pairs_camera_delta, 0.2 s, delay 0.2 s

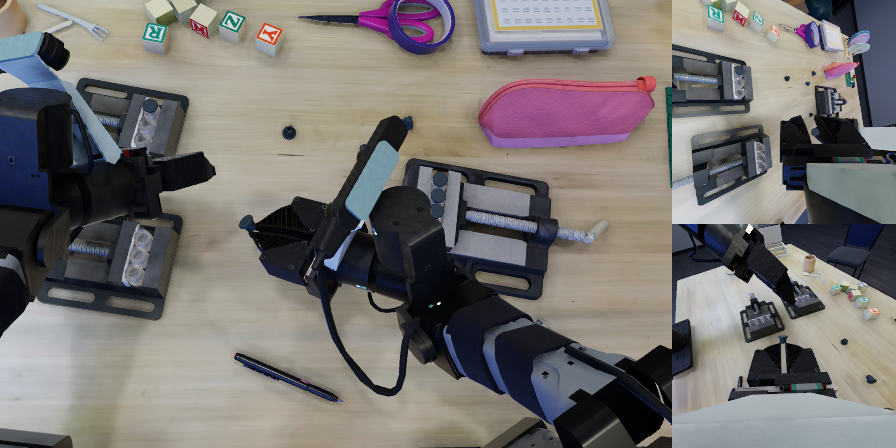R -87 6 788, -87 -24 44, 43 -80 42, 10. L -154 -64 768, 58 -26 77, 80 3 -59, 31. Camera 859, 7 -33 -94

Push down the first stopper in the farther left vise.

R: position x=+1 y=+1 z=+2 rotation rx=-0.3 ry=+0.2 rz=-0.1 grip=-10 | L: position x=+29 y=+32 z=-4 rotation rx=-1.8 ry=+9.1 rz=+0.8 grip=+1
